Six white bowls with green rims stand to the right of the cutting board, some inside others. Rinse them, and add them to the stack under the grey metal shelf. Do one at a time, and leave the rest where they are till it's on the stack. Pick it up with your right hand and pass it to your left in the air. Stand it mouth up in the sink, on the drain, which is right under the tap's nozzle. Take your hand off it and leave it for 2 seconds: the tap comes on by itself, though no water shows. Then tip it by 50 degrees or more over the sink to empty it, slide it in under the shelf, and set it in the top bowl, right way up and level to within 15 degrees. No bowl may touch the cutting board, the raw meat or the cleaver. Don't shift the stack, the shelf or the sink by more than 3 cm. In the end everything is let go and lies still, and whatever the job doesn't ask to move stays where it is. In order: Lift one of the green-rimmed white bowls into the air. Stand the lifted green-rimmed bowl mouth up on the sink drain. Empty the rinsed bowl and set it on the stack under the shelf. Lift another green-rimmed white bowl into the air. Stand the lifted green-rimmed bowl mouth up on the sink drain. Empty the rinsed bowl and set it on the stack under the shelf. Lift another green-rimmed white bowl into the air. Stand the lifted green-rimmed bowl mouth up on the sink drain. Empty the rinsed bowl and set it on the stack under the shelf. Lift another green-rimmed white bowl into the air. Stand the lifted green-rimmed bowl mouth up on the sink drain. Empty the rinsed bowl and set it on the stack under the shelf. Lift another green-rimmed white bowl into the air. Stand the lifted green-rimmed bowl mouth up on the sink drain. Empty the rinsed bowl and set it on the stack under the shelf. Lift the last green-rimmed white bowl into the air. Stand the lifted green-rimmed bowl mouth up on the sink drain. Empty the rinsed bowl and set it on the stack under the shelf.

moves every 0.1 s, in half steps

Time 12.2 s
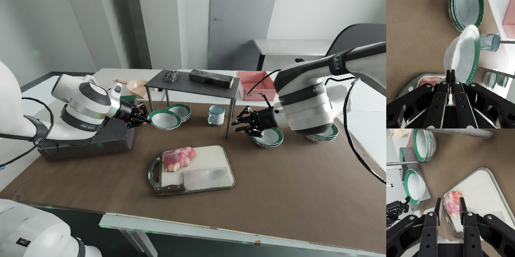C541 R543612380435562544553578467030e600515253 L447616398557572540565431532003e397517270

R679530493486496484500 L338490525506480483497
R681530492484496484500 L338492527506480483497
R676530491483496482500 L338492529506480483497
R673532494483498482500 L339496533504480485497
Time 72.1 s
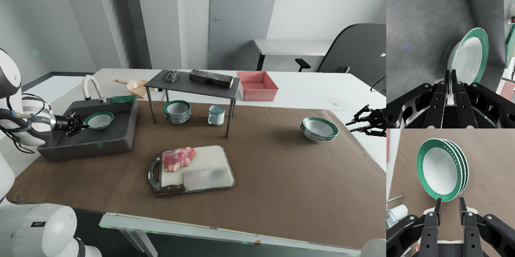C541 R668623385466580549545560434029e618519274 L352644426538568563537426557007e389526317

R532586528493496493500 L496508503
R523560523497496494500 L496506503
R519538520499496494500 L496506503
R518524516501498494500 L496506503
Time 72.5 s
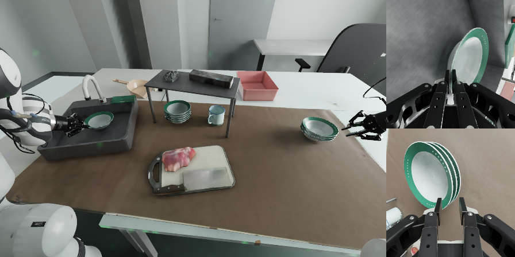C541 R669630387465582546546558433029e620521280 L352644426538568563537426557007e389526317

R520520513 L496506503
R518520512 L496506503499502496523
R518520512 L496504503498502498523
R516520510 L498504502498500498523
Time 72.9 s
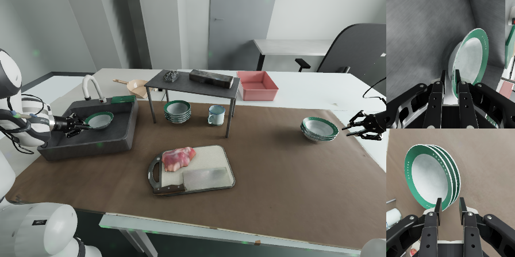C541 R671630388467582547547558433029e620521280 L351645426539567563535426557024e388526318

R511518508 L502500502498502500511
R509514507 L499490492
R507506503 L494480485496500501500
L488468471492500503500
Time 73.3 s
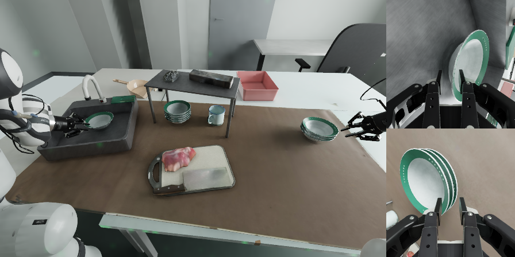C541 R672633389467582546548557433029e621522283 L351645427539567563536426557030e388527318

R502494498 L482456460489500506500
R499494496 L484448458489498506500
R497494496 L484446460491498505500
R495496497 L493458465492496503500
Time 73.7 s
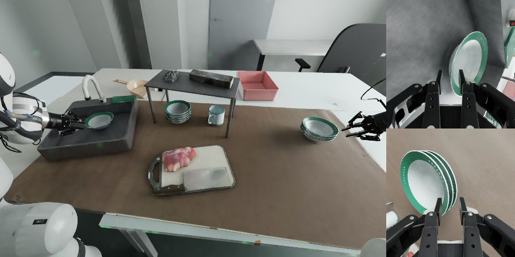C541 R673633389468582547548557433029e622522283 L348640424538570560539429559030e388525315

R493496497 L499474468494496501500
R495496497 L504486471494496501500
R495496497 L506492473494498501500
R495496497 L505492475494498501500
